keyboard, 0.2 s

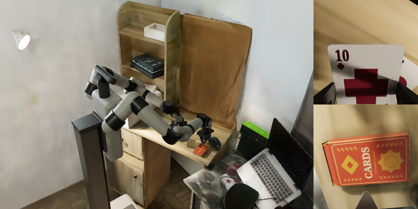R 292 1257 1413, -8 100 -1, 66 6 75, 0. L 145 1272 1510, 0 100 7, -99 0 10, 54. Camera 1335, 0 56 83, 100 0 0

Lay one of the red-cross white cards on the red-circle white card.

R> a4 f9 w4 k1 q4 l1 L> a11 r1 w15 e11 x6
